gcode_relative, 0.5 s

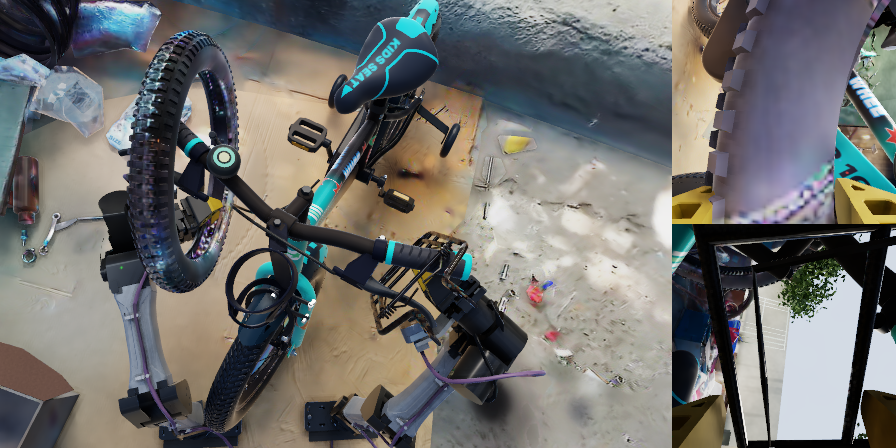R 281 -210 660, 66 74 11, -31 14 94, 62. L 447 117 379, 44 -88 -17, 6 -16 98, 45. Camera 156 -3 1309, 27 -13 -95, -3 -99 13

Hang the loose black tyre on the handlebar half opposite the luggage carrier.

T1 G91 G1 X-0.9 Y0.1 Z0.3 A0.1 B0.2 C-0.2 S79.9
T2 G91 G1 X-0.2 Y-0.1 Z1.5 A0.2 B-0.5 C-0.3 S93.0
